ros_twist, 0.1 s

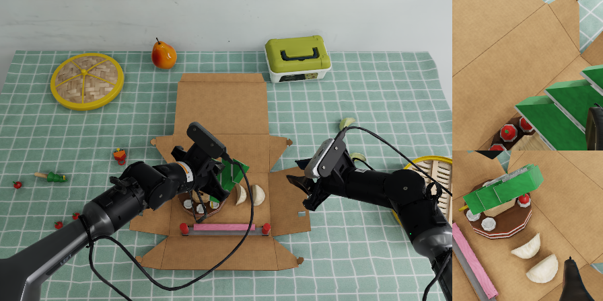R 301 -154 196, 46 63 -62, 81 -59 0, 35. L 317 10 183, 48 -50 -72, -72 -70 1, 0. Camera 0 -3 851, 47 0 -88, 0 -100 0

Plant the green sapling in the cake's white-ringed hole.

right_twist: {linear: {x: 0.000, y: 0.000, z: 0.000}, angular: {x: 0.00, y: 0.00, z: 0.00}}
right_gripper: {position: 0.035}
left_twist: {linear: {x: 0.000, y: 0.000, z: 0.000}, angular: {x: 0.00, y: 0.00, z: 0.00}}
left_gripper: {position: 0.000}
